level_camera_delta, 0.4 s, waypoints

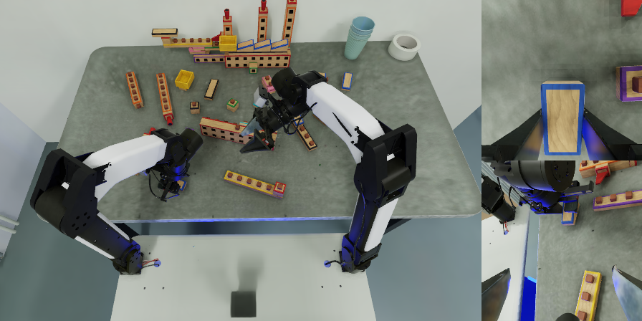R 0 639 407, -77 57 -29, 2 47 88, 86. L -216 793 356, -24 97 7, 28 0 96, 31. Camera 823, -1 88 48, 100 1 0

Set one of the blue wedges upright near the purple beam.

R500500500500500500501 L502514498500499501469
